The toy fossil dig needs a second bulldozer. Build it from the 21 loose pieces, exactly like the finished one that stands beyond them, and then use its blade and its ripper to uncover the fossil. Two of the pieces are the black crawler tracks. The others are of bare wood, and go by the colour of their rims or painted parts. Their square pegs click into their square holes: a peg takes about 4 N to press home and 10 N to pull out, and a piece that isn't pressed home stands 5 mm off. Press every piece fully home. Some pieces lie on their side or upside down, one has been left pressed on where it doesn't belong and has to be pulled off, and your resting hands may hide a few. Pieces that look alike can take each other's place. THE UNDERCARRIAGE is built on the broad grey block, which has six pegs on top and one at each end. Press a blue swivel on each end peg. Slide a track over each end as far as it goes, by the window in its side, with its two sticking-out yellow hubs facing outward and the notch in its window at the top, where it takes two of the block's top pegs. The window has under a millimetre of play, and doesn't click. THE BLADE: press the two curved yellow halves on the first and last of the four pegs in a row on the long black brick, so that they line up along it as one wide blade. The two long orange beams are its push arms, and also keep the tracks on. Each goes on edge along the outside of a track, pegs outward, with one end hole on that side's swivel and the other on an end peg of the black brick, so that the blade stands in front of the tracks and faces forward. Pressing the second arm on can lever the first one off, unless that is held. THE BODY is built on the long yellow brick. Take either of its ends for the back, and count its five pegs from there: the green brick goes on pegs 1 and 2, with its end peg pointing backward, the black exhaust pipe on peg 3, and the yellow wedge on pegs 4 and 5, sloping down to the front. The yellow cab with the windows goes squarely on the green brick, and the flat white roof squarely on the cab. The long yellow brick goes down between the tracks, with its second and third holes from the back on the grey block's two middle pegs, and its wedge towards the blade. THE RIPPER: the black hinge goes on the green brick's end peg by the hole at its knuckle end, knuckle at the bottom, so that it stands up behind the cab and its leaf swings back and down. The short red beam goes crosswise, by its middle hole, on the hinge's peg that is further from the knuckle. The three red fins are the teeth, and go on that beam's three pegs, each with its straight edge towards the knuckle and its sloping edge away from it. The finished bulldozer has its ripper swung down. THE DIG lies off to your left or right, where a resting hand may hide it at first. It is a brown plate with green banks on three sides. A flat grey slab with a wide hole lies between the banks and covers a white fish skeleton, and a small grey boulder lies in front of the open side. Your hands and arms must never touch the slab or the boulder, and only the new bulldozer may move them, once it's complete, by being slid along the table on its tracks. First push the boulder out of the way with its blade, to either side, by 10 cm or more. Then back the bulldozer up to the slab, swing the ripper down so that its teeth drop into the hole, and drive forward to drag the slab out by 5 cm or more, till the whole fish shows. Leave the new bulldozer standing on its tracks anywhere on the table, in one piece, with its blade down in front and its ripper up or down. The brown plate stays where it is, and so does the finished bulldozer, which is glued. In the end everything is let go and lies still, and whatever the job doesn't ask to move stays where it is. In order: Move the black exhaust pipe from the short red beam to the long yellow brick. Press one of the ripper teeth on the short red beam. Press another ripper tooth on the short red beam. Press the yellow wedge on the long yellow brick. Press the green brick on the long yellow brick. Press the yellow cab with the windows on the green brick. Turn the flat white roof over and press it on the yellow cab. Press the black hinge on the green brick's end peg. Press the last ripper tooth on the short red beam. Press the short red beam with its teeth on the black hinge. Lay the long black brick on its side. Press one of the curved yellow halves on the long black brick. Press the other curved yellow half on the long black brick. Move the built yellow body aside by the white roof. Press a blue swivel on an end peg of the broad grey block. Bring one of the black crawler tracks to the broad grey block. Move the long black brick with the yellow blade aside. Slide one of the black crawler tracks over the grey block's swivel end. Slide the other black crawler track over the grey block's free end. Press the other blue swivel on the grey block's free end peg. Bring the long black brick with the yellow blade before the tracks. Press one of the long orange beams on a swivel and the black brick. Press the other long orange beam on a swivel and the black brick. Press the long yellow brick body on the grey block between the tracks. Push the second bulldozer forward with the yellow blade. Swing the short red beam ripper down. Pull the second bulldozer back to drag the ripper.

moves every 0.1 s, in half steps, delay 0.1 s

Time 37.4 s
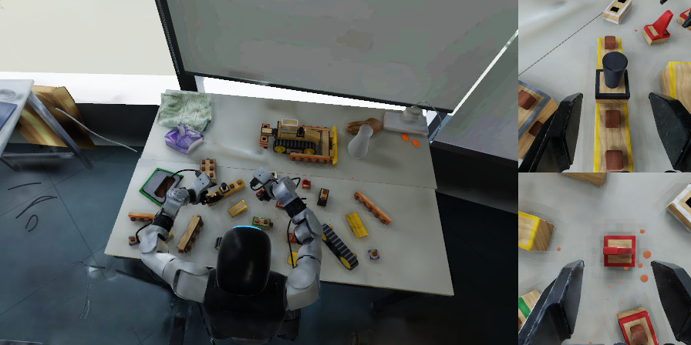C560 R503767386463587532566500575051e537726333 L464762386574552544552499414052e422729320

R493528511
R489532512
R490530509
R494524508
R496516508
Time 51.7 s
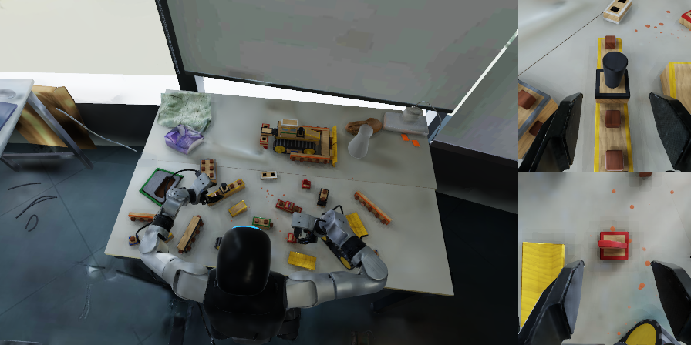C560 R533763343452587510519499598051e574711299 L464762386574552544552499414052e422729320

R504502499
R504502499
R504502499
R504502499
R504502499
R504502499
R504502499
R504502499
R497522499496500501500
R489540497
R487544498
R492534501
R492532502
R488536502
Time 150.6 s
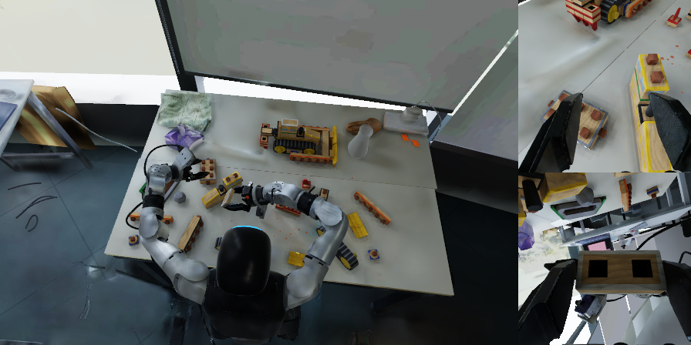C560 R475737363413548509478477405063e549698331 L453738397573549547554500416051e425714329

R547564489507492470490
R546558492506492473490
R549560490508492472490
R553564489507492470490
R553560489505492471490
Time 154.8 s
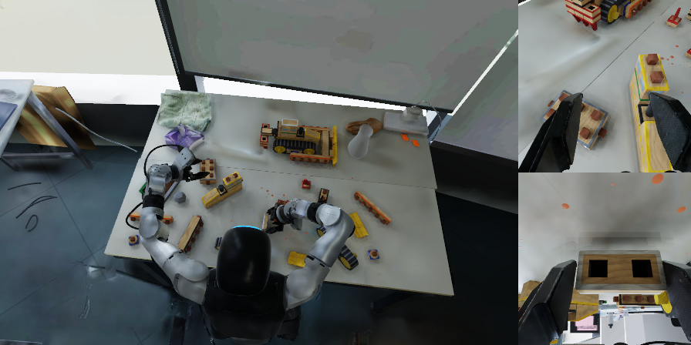C560 R506773357445583504487496401063e552699330 L453738397573549547554500416051e425714329

R501508502e489496506
R503506501
R501502504502502499520
R501500502502502499520
R500500500502500499517
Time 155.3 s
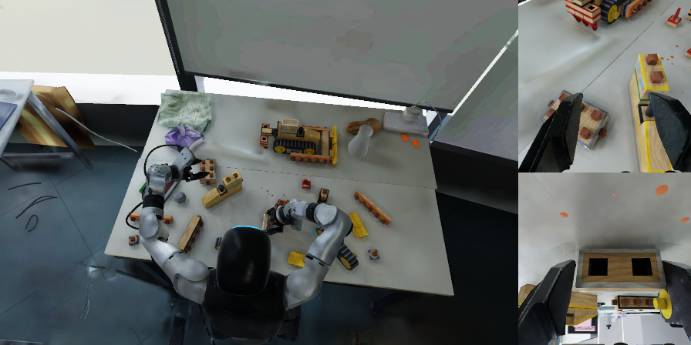C560 R506774356445583504488497401064e551699331 L453738397573549547554500416051e425714329

hold
hold
hold
hold
hold
hold
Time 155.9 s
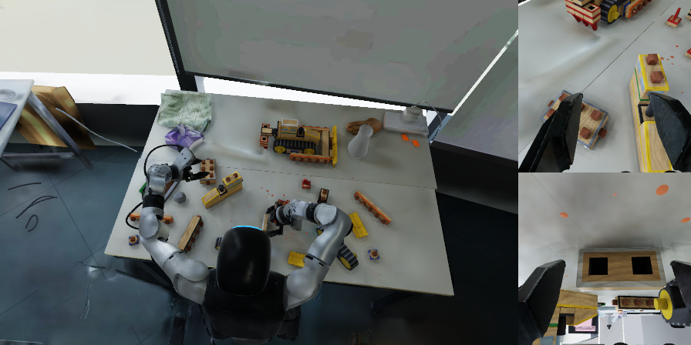C560 R506774357445583505488498401081e551699330 L453738397573549547554500416051e425714329

R506486500 L514486485500516500531
R513472500 L526472471498530501531
R514466498 L542484455498534501519
R513472494 L549506444497530503500
R510478493 L558516439498528501500
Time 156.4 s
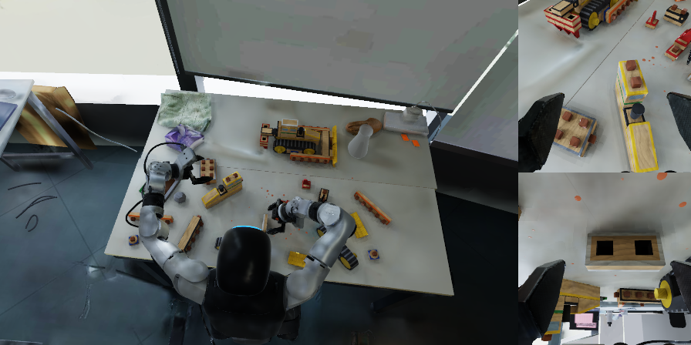C560 R507769357445583506488499401081e553695328 L457736392579550536541500409082e425713329

R523474480 L561516442499526498500
R534470468 L562520444499524498500
R540468460 L558522446501522497500
R540478449495498497500 L559524447501520497500
R542486442495498497500 L559528447501518497500
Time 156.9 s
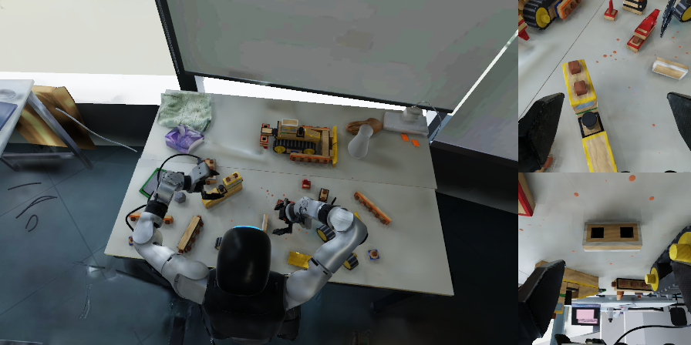C560 R513761353444583507487500401081e558690322 L469742379584551520524498403082e421715324

R544492440495498497500 L557530450501518497500
R528500457495496497500e531508460 L556536451499518498500
R513506475495496497500e517514482 L556540452499518498500
R501506491 L554542453500518500500
L554548458503520501500
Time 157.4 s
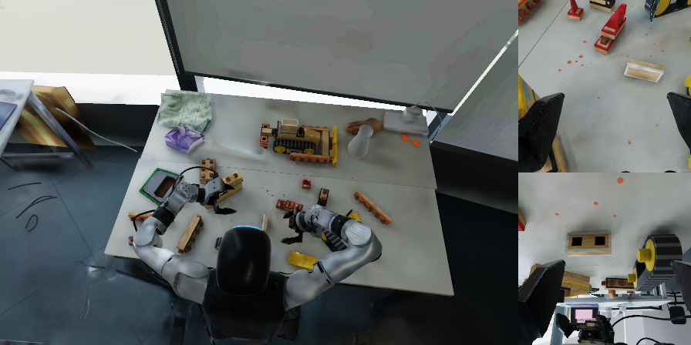C560 R520759345444583506486498401081e565689312 L481750369586550508511497401082e421719323

R499504496 L552550460503520501500
R499504496 L549550463503518501500
L532534475501512502500
L525532481500512500500
L521532487500512500500
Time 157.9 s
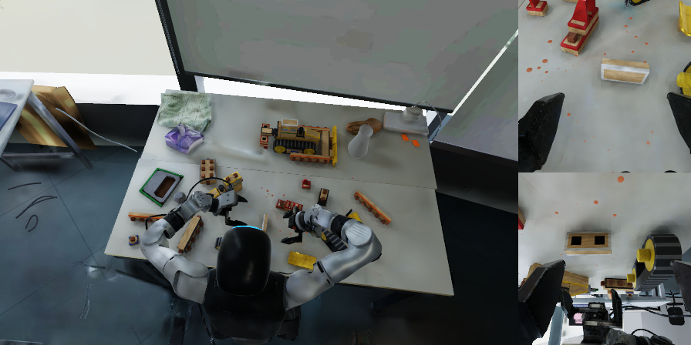C560 R520759345445583506487498401081e565689312 L490759361586550498499498400082e424725324

L522532489500512500500
L516528491501508502500
L512524492501508502500
L511520494501506502500
L511518494500506500500
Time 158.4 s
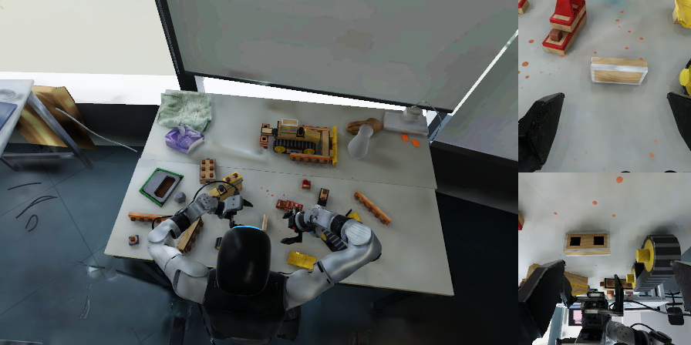C560 R520759345445583505487498401081e565689312 L494764359586550493493498400082e427729326

L511516494e513520500
L511516494500506500500
L510512497
L504506501
L504502499
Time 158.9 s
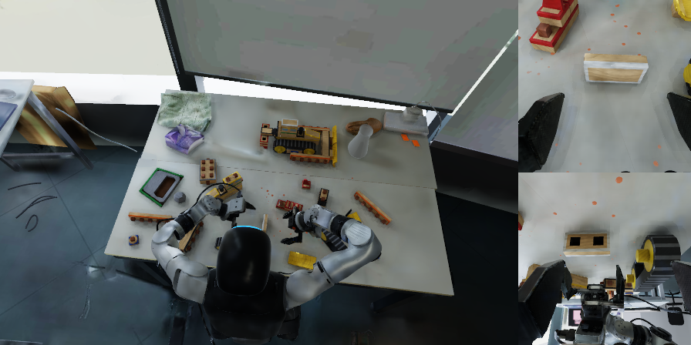C560 R520759345445583505487498401081e565689313 L496768358586551490490497401082e429732326

hold
L504500499
hold
hold
hold
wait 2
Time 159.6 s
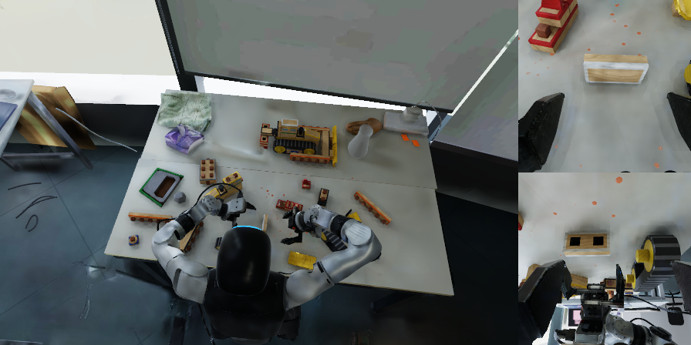C560 R520759345445583505487498401081e565689313 L496768358586551489489497401082e430732326

L519512494502502499500
L538526488502504499500
L544530488
L535530493
L524522496
L518518496
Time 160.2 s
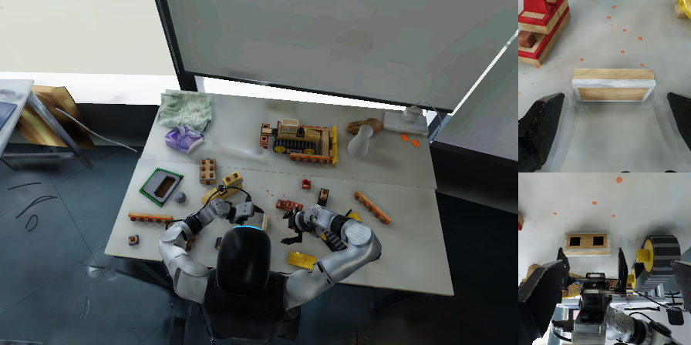C560 R520759345445583505487498401081e565689313 L504772356586550488487498401082e434735327

L512512498
L510510499
L506506498
hold
L500500500501502502460
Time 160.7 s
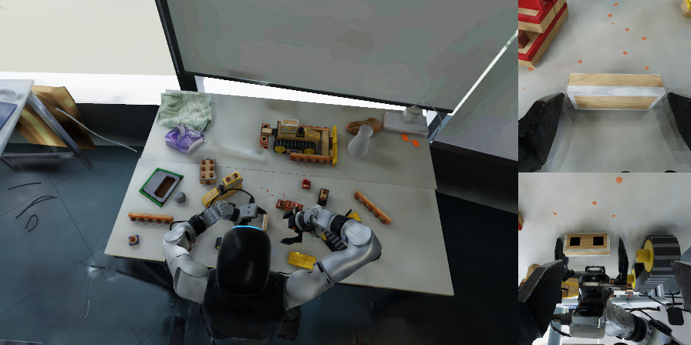C560 R520759345445583505487498401081e565689313 L506774356586550488488498401082e436737328

L501500497501502502460
L499502498501502502460
L499502498500500500460
L501500497500502500460
L501500497500500500460
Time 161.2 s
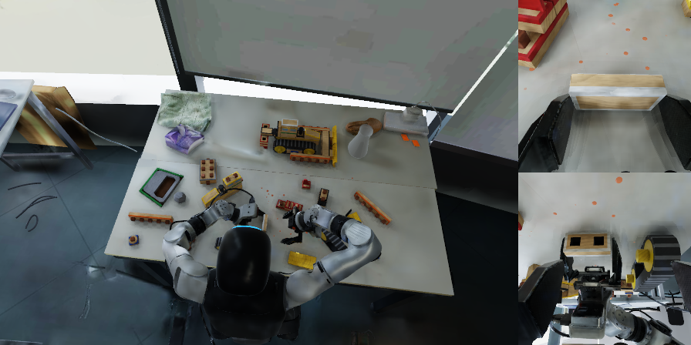C560 R520759345445583505487498401081e565689313 L506774356586550488488498401063e436737328

hold
hold
hold
hold
L499488498
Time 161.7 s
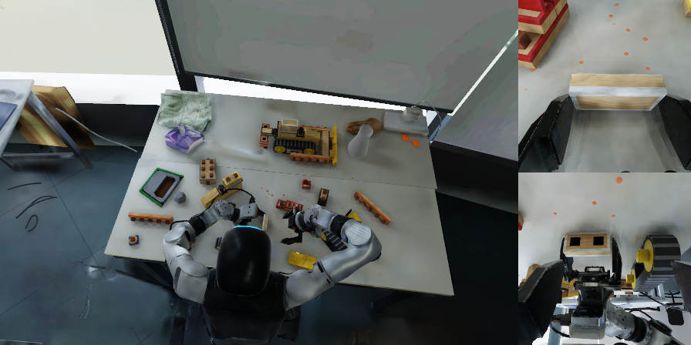C560 R520759345445583505487498401081e565689313 L506774356586550489488498401063e436736328

L499472498
L497462503508506512490
L500456506516512522490
L493460511519516532490
L485470511517518534490
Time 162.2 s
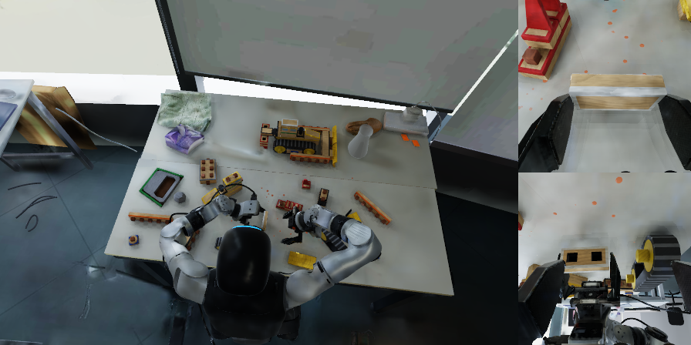C560 R520759345445583505487498401081e565689313 L506767357580558488483504401063e435731331

L477470520518516536490
L474468525520516536490
L469466533520514536490
L466466538520514536490
L460466546520514536490
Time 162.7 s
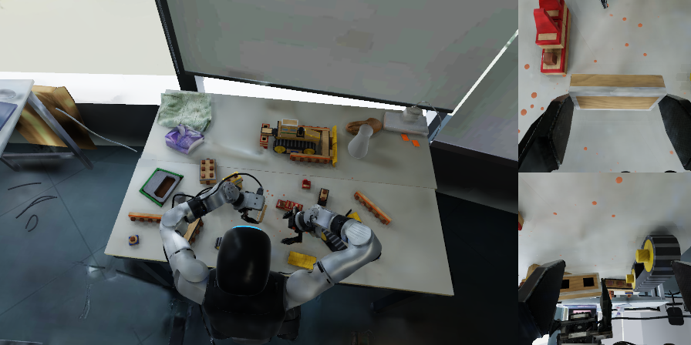C560 R520759345445583505487498401081e565689313 L502760361563577488469511406063e437720336

L457466550522514535490
L458466551522514535490
L458464551522514535490
L456466554522514535490
L455466556522514535490
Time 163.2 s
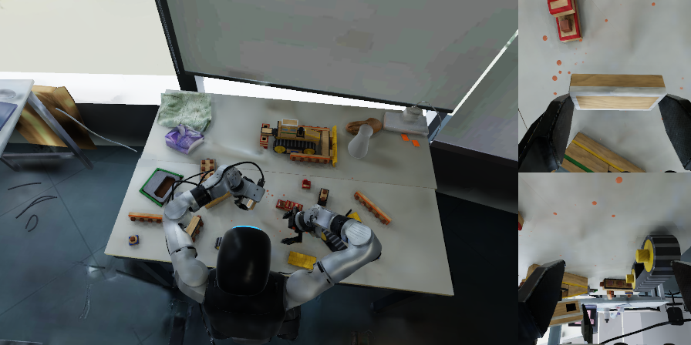C560 R520759345445583505487498401081e565689313 L494751370538593495452515414063e443708340

L455468556522514535490
L453470557524514536490
L453474557524514536490
L455476555524514536490
L456478552522514537490
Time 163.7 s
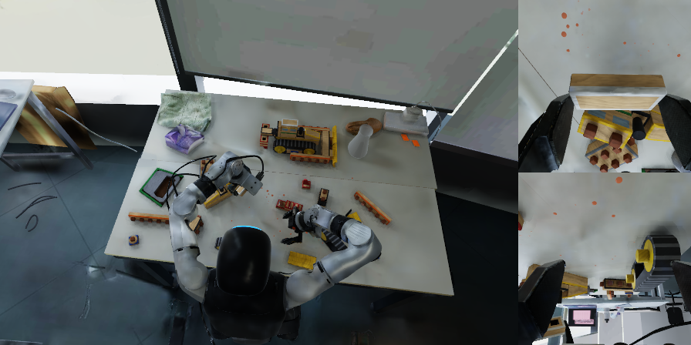C560 R520759345445583505487498401081e565689313 L486745381513599508437514424063e449702341

L457480550522514537490e531472498
L469486535516508524490e520476498
L470492531516508524490
L473496526516508522490
L477492526516506522490
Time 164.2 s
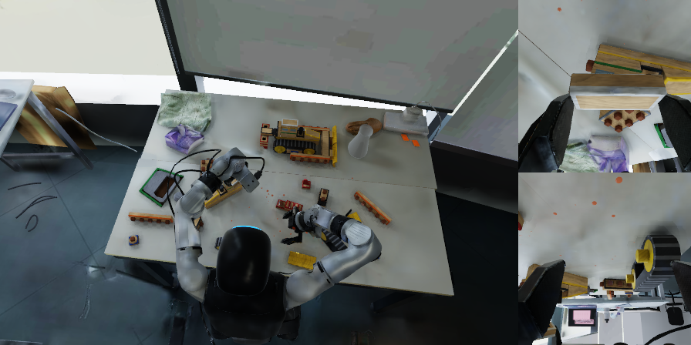C560 R520759345445583505487498401081e565689313 L480744388494598520427509433063e454699341

L477492526517506522490
L480494523518508524490
L480494523518508524490
L483498520518508524490
L487502517518508524490
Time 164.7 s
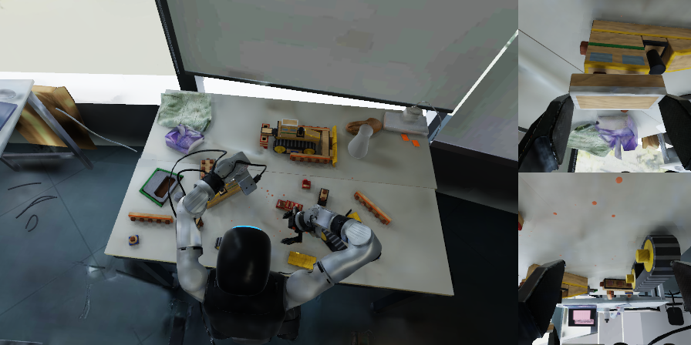C560 R520759345445583505487498401081e565689313 L477745391481593530420503440063e455698341

L488502514519508525490e510486497
L490498514514504518490e511484496
L490496509509500510490
L492496507505496503490
L494490508
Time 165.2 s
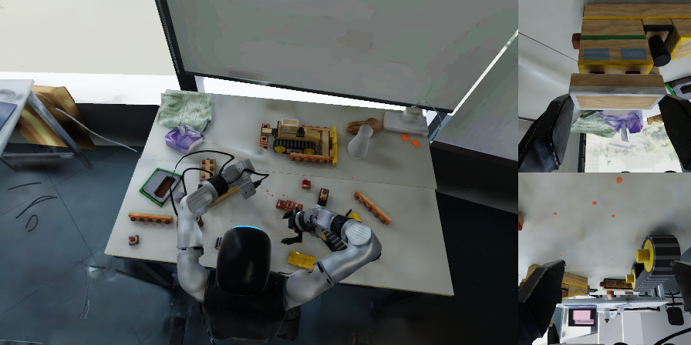C560 R520759345445583505487498401081e565689313 L476747393472588539417498445063e457697341

L495488510
L495486510
L495486510
L494486508
L494486508
L494488508
L495488510
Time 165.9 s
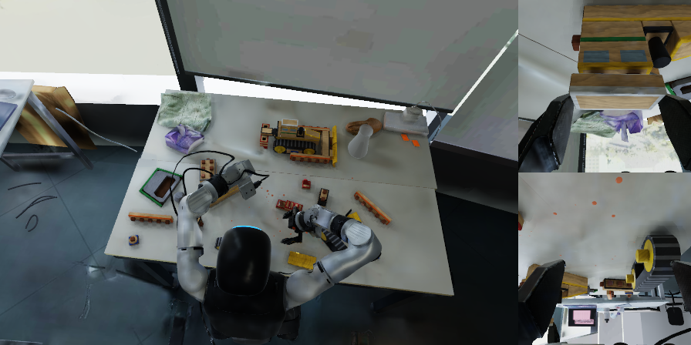C560 R520759345445583505487498401081e565689313 L476747392472588539417498445063e457697341

L493486511
L493486511
L492488509
L492488509
L486484515508494498490
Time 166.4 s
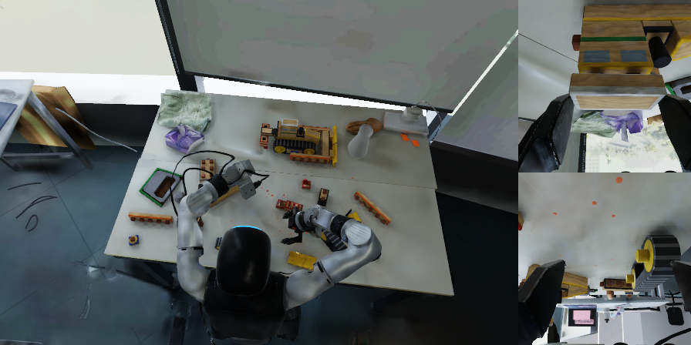C560 R520759345445583505487498401081e565689313 L476747393472588539417498445063e456697341

L478482524513492496490
L478480517525492494490
L485480505536494495490
L490484501539496496490
L497488503537498497490
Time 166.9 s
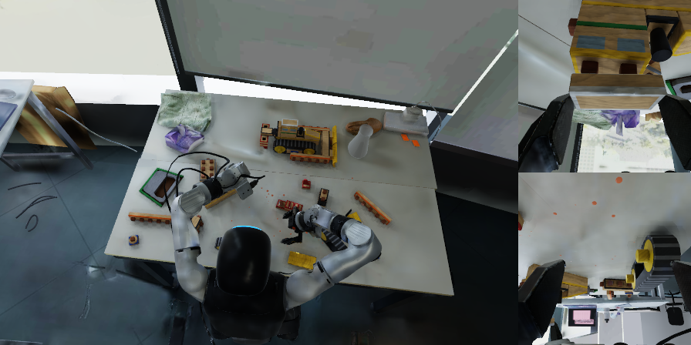C560 R520759345445583505487498401081e565689313 L473747393474584548418508443063e451696340

L499490509524498496490
L495494510515496500490
L495496510506496500490
L494498508506496500490
L495498512
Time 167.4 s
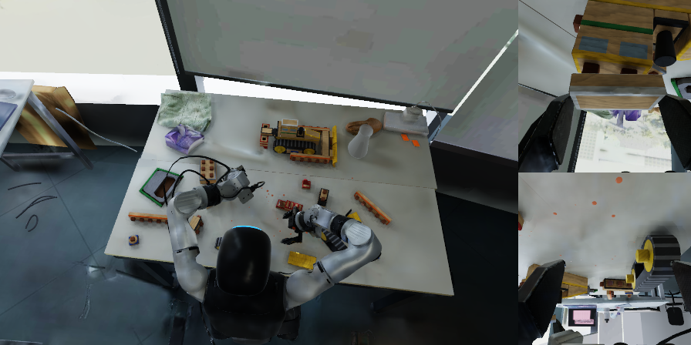C560 R520759345445583505487498401081e565689313 L473747392475578557419515444063e449696340

L497494518
L499494521
L499494521
L497498518492498509490
L498502513480498517490
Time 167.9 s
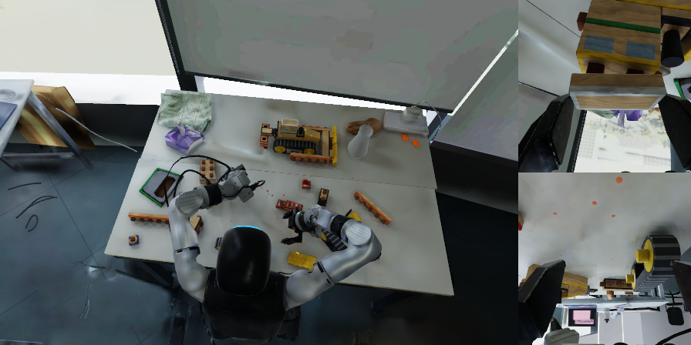C560 R520759345445583505487498401081e565689313 L474748394475578557419515444063e450697340

L495502510470498512490
L492498509466498500490
L492496502482498495490
L492494501496496495490
L492494501
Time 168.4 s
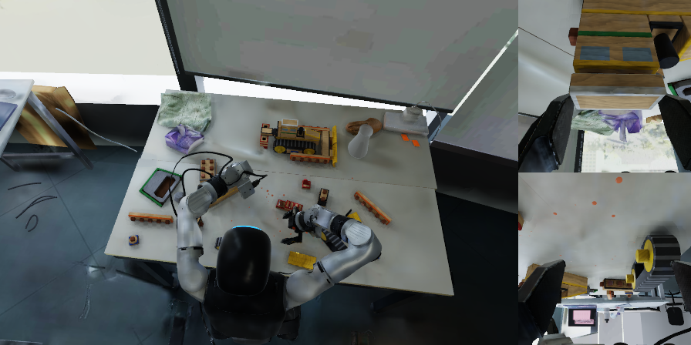C560 R520759345445583505487498401081e565689313 L474749394472586542418501443063e456698341

L493492504
L493494504
L493494504
L493494504
L493492504
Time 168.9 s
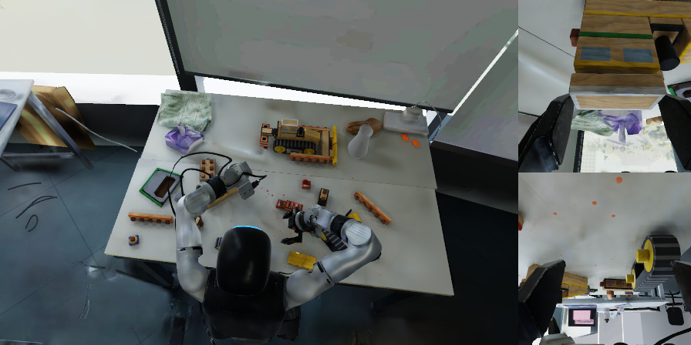C560 R520759345445583505487498401081e565689313 L474749394473586543418503443063e455698341

L492492507
L492494507
L492494507
L492494507
L491494505
L491494505
L494494506
L492494507501498504490
L492496509501500504490
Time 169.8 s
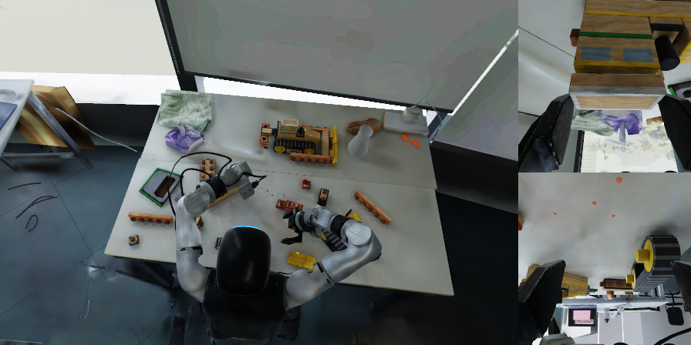C560 R520759345445583505487498401081e565689313 L474749394473586543418503443063e455698341

L492512501497500503490
L491528492493500504490
L493538483486500502490
L493548477482502502490
L493552471482502504490
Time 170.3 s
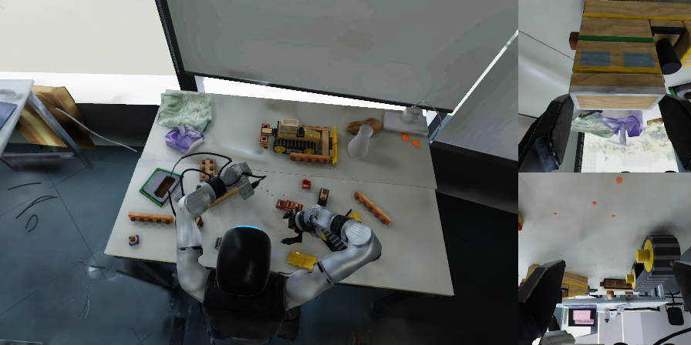C560 R520759345445583505487498401081e565689313 L474751394474587542417502444063e455698341

L491558465483502506490
L489556466481500506490
L491552467476502510490
L491534480483500507490
L491518490491500505490
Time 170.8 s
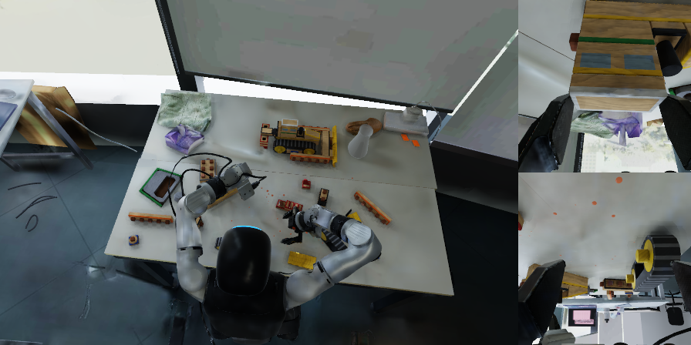C560 R520759345445583505487498401081e565689313 L474751394473587542418502443063e455699341

L492504501499500503490
L490488509505498503490
L489486512505498503490
L491484511505496503490
L491486511505496503520
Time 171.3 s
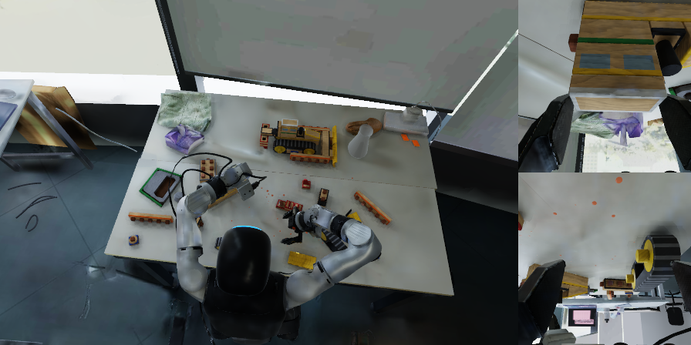C560 R520759345445583505487498401081e565689313 L474751394473587542417502444063e455699341

L492486509505496503520
L492486509504498501517
L493486511
L493486511
L495486510504496501500
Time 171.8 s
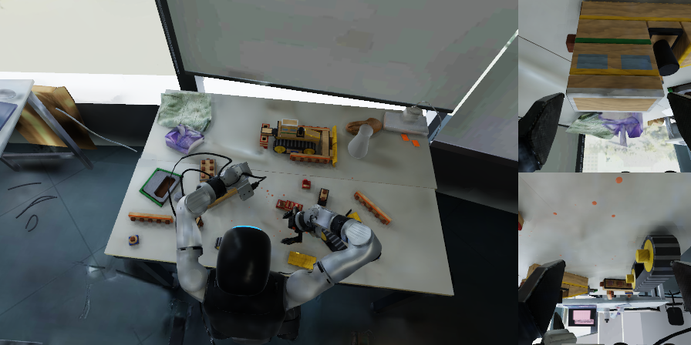C560 R520759345445583505487498401081e565689313 L474751394473587541417501444082e455699341

L493486511504496501500
L493486511504496501500
L495486510504496501500
L493486511504496501500
L495486512506496500500
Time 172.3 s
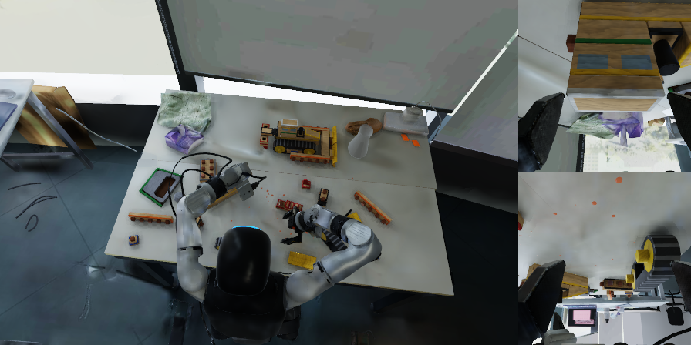C560 R520759345445583505487498401081e565689313 L474751394473587541417501445082e455699341

L495486510506496500500
L495486510504496501500
L495488510
L495488510
L493488511504496501500
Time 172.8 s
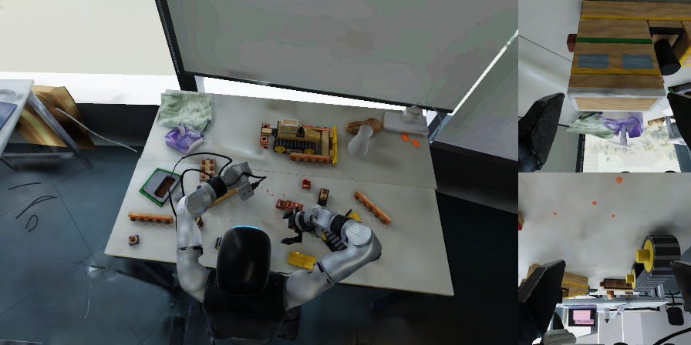C560 R520759345445583505487498401081e565689313 L474751394473587541417501444082e455699341

L494488508504498501500
L494488508504498501500
L494488508
L493488511504496501500
L493486511504496501500
